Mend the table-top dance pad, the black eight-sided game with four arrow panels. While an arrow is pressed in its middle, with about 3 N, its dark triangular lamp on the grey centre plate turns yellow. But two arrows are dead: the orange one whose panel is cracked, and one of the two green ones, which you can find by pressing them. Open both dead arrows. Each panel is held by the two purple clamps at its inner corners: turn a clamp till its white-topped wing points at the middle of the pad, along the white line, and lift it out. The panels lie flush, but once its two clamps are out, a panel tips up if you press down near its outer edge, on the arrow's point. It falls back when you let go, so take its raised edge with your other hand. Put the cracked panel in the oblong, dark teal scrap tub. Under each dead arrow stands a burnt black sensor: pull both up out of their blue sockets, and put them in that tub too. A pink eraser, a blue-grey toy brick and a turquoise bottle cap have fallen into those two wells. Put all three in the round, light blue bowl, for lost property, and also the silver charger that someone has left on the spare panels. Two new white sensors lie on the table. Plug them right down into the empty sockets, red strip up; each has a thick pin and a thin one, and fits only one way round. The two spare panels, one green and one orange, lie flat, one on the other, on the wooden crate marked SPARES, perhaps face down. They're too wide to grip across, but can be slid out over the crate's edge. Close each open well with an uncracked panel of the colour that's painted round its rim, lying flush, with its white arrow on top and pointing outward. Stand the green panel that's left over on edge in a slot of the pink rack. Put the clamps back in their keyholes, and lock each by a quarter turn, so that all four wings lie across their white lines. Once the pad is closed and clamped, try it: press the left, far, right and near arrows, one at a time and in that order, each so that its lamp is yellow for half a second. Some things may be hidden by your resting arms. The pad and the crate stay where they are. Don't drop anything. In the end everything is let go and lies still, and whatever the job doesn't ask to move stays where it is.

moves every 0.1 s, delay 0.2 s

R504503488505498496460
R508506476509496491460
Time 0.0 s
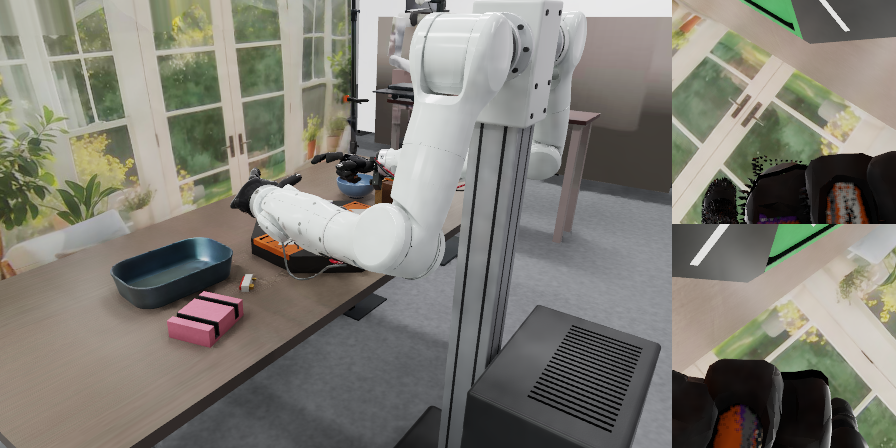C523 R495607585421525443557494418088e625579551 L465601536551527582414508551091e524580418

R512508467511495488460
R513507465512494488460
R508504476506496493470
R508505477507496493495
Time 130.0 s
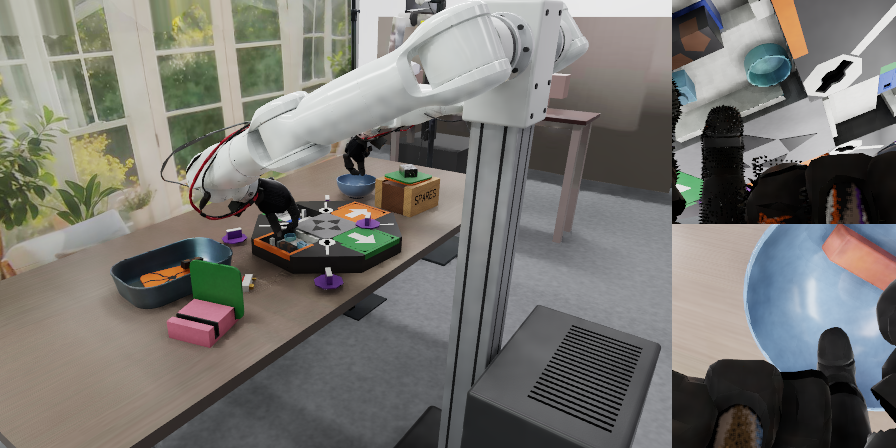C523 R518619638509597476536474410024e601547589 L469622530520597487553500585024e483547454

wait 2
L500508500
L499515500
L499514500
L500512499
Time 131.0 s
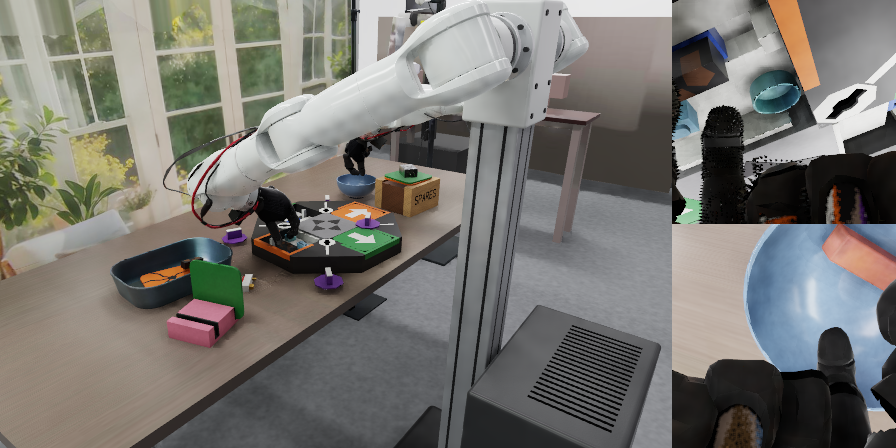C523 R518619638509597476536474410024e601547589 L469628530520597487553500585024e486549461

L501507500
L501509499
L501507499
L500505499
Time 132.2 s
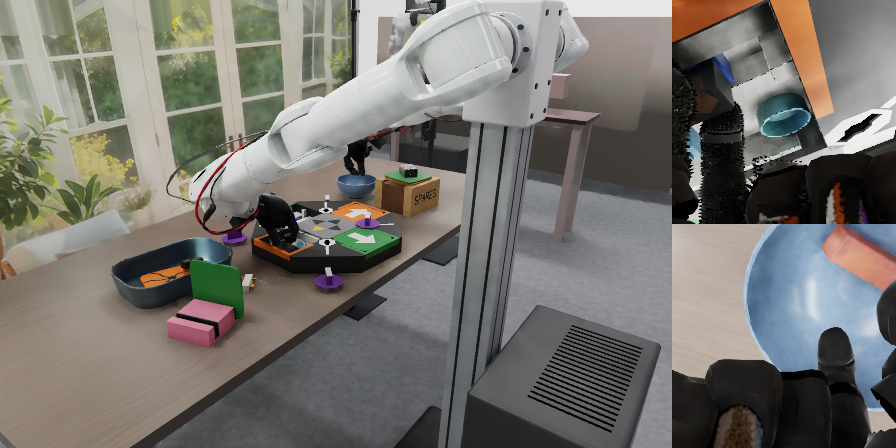C523 R518619638509597476536474410024e601547589 L469632530520597487553500585015e490551468

L499500500500499500488
hold
hold
hold
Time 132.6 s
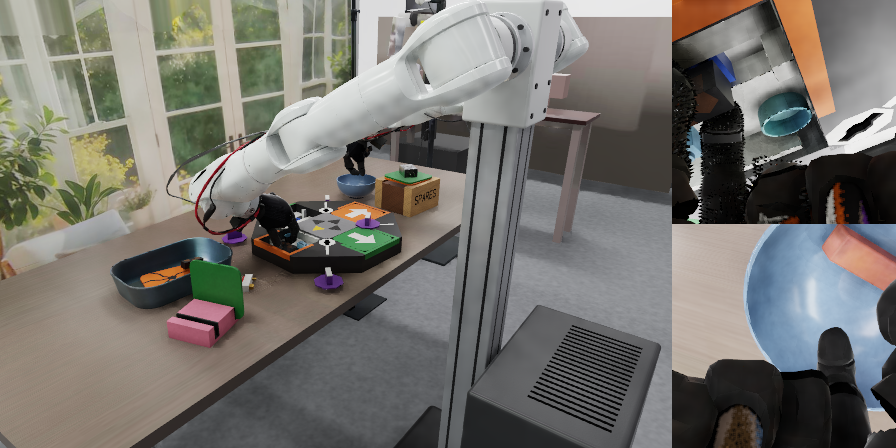C523 R518619638509597476536474410024e601547589 L469632530520597487553500585015e489551466

hold
R494495491500494502481 L500494500
R488491481499487503481 L500487500
R484490474499484504500 L499474499
R484490472499483504505 L498466499
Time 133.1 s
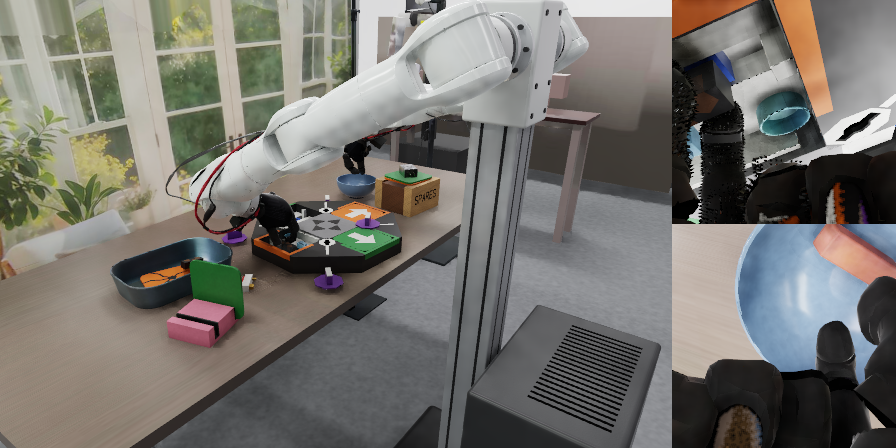C523 R517618636509597476542474413008e602547589 L469631530520597487552501585015e488550463

R490494481499489502500 L499476501
R491497484499492502500 L490482495502500504490
R488497479499489503500 L480482486501499508490
R487497476499488503500 L476479484501498508490
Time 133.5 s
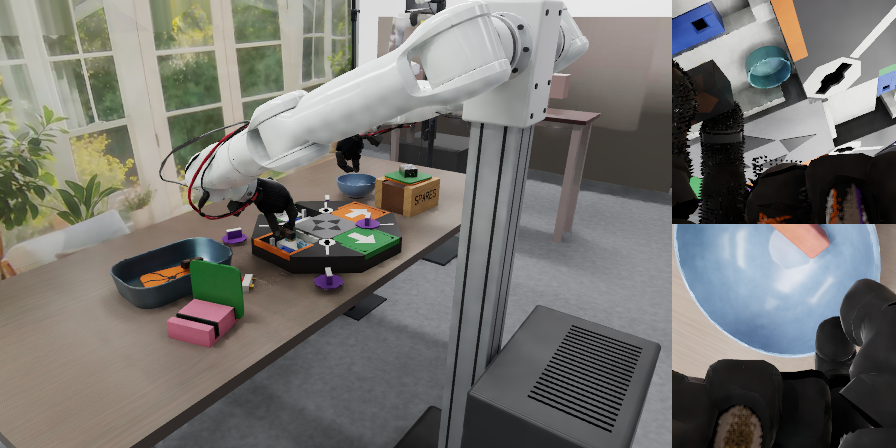C523 R511614626510597476559475423004e605547589 L468621529519597487552501585015e482546452

R488498477499489503500 L477481484501498508490
R487499476499488503500 L475484482501498509490e492481477
R486499474499488502500 L473485481501498510490e493480478
R491500484500493501500 L484492487500500506490
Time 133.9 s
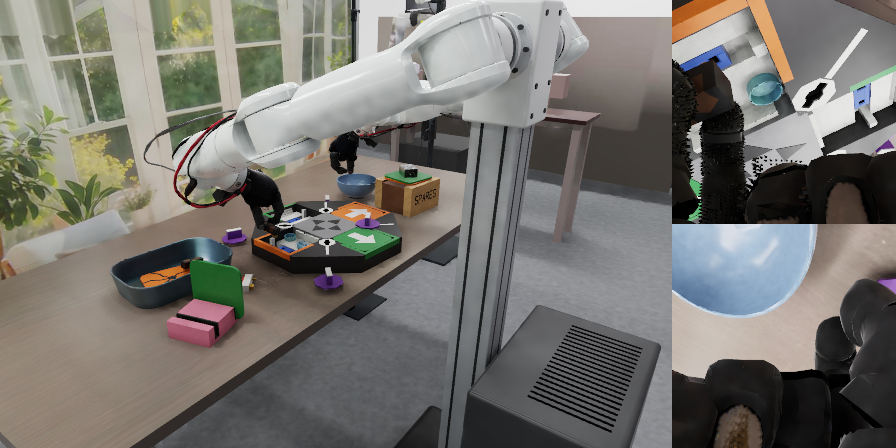C523 R506613617509597476572477434004e606547589 L459615522508599488549506587015e479541442

R488500482500492502500 L484493487500499506490
R485499477499489503500 L477493483500498508490
R483499471499488503500 L470491478501497510490
R489500482499493502500 L483493488501499506490
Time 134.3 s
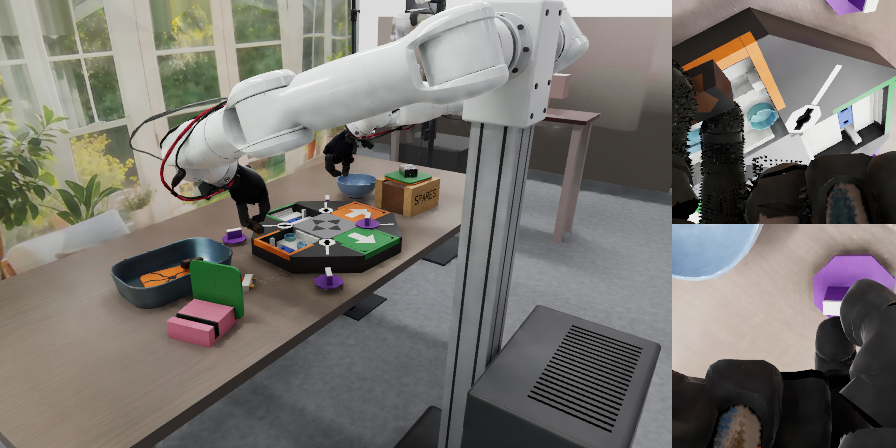C523 R502613610510597477580479444004e605547589 L451611515498599488546512588015e477536435

R488500481499492502500 L483496488500499506490
R485500477499489503500 L477498484501499509490
R483500472499488503500 L471499477501497511490
R489499483500493502500 L483499486500498506490
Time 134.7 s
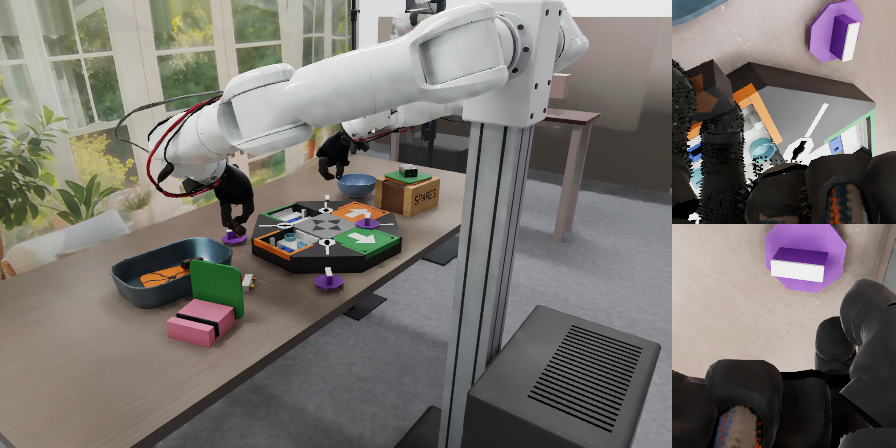C523 R497613601509597476588481456004e603548588 L442609509487598489543516589015e477533430

R488499483500493502500 L484502488500499505490
R485499477499489503500 L477504484500498508490
R482499472499488503500 L472506477500497510490
R489500484500493501500 L483504485500498506490
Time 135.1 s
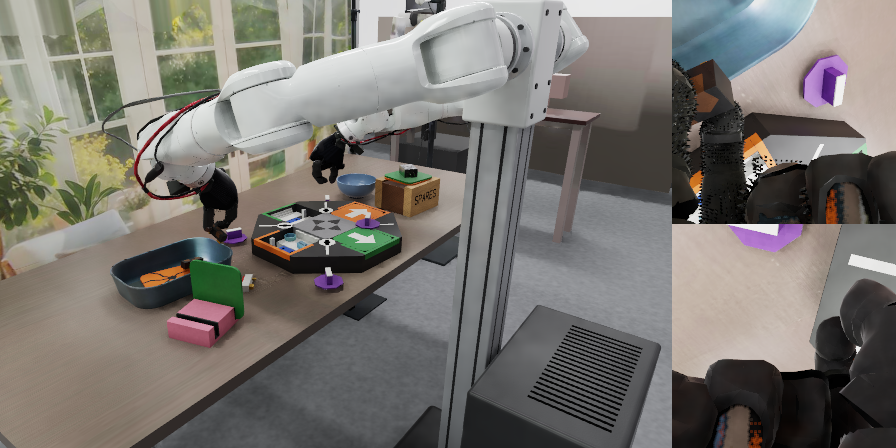C523 R492613592509597477593483468004e601549588 L433610502476596489538520590015e478532426

R487499481499492502500 L484508486500499505490
R483499475499488503500 L478513483500499508490
R483499473499488503500 L479514482500498507490
R482500473499489503500e485507492 L489518488500498504490
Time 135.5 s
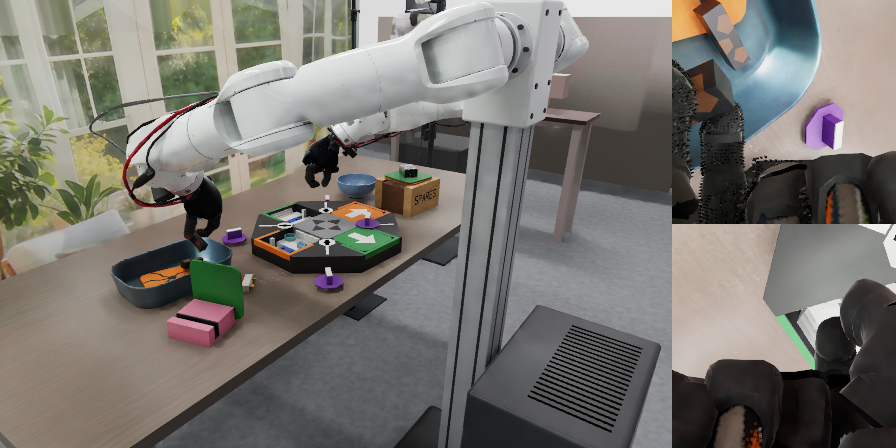C523 R487613584510597477597486481004e597550586 L424612496465593489533524591015e478532423

R481501471499487503500e483507490 L494523494
R483501471498489503500 L498522497
R483503472499489503500 L500520498
R481504470499487504500 L501520499
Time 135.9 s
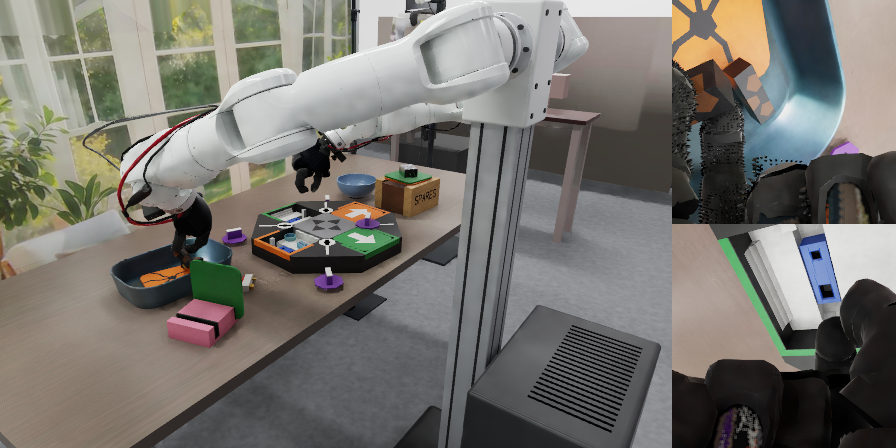C523 R480613573510597477599490499004e591552583 L419620491460591488530525592015e479535424

R483503473499488503500 L502518500
R484506475499489502500 L501510500
R484507476499489503500 L501503500
R486508477500490502500
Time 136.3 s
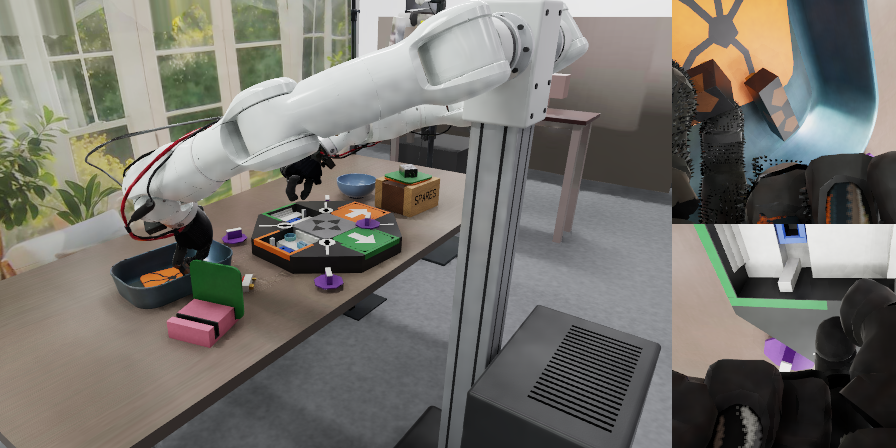C523 R474615562509597477599495516004e584553580 L419627491460591488530525592015e479538428

R489506484500493501500
R491505487499494501500
R492505489500495501500
R493505490500496501500
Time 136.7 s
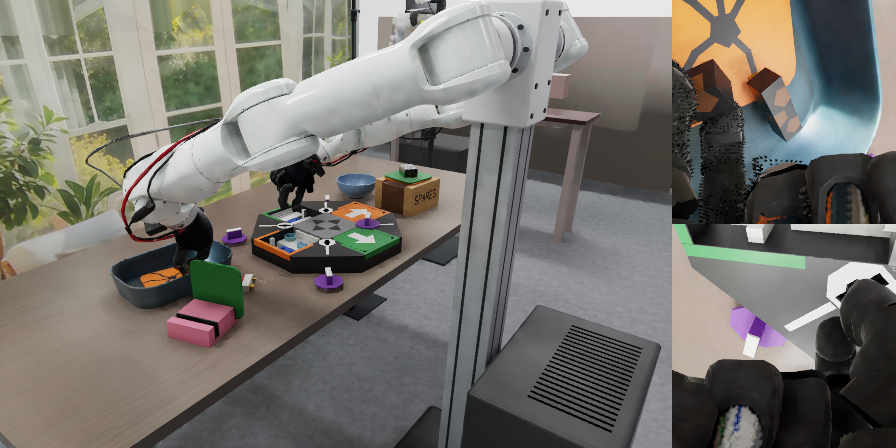C523 R470618554509597477596498528004e577553576 L419627491461591488530525592015e479539429

R494503491500496501500
R495503494500497501500
R495503494500497501500
R496503494
